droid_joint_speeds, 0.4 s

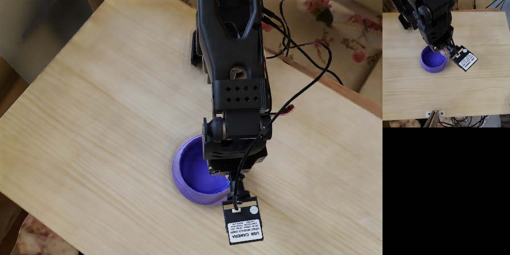R joints -37 -14 25 77 -83, 139 97 64, 1 1 -100, -66 75 0, 12. Camera 252 123 593, -23 -16 -96, -56 83 0

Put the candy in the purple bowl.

[0.27, 0.01, 0.01, -0.02, 0.26, 1.00]
